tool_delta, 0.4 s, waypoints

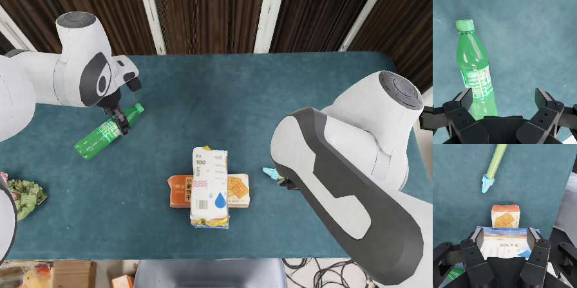R 140 637 234, -30 95 2, 3 3 -100, 60. L -293 722 405, -8 99 -12, 62 -4 -78, 85. Camera 857, -1 91 42, 100 2 0

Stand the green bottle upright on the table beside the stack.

R512502479498504503501 L505443513502485484501
